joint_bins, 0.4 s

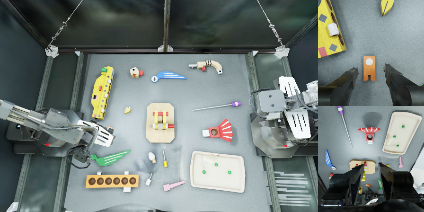R joints -1 -37 18 0 92 -2, -5 -262 316, 1 29 -96, -100 -4 -2, 24. L joints -16 -17 59 22 48 83, 9 257 52, 25 -11 -96, -41 -91 0, 40. Camera -146 29 828, 32 1 -95, 1 -100 0

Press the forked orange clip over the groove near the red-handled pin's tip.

128 128 128 128 128 128 106 132 140 133 135 112 122 174
